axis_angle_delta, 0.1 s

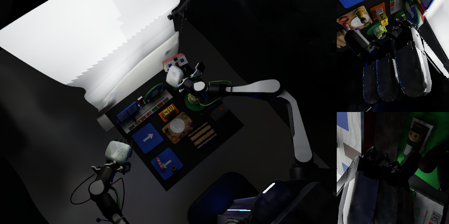R 588 -182 34, 0 0 -100, -98 -20 0, 19, tips 41 94 66, 43 49 72, 23 74 5, 38 72 -9, 49 71 -26. L 440 271 160, -48 -39 -78, 63 -78 1, 17, tips 34 -94 73, 35 -50 74, 17 -76 7, 31 -76 -4, 42 -79 -24. Camera 215 248 1392, 21 -19 -96, -68 -74 0

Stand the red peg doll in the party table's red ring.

right position: 0.0 0.2 -0.6; rotation: -0.03 -0.32 0.95 0.3; gripper: 2.5; thumb: 0.0 -0.1 0.0; index: 0.0 0.1 0.0
left position: 0.0 0.0 0.0; rotation: 0.75 0.01 -0.66 0.1; gripper: 2.1; thumb: 0.0 0.1 0.0; index: 0.0 0.0 0.0; middle: 0.0 0.0 0.0
